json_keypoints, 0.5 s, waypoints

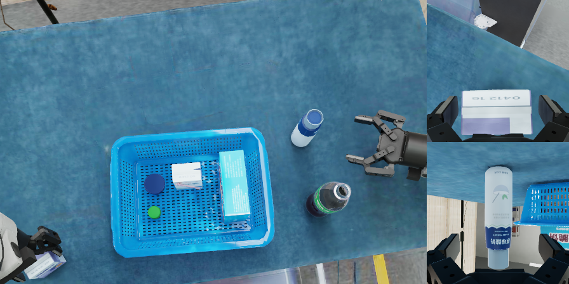R 452 -380 111, 38 89 -26, -92 39 0, 85. L 253 338 68, -32 -19 -93, -50 87 0, 85. Camera 216 -38 1086, 26 -3 -97, -11 -99 0
{"right": {"points": [406.3, -486.5, 142.6, 500.1, -400.5, 111.6, 403.6, -359.4, 111.2]}, "left": {"points": [291.2, 360.8, 179.5, 226.6, 383.7, 67.9, 278.8, 292.8, 68.3]}}

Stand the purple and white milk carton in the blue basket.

{"right": {"points": [406.2, -486.5, 143.3, 499.8, -400.6, 111.7, 403.3, -359.6, 111.2]}, "left": {"points": [292.0, 361.3, 180.2, 244.8, 357.2, 68.2, 265.0, 322.8, 68.0]}}
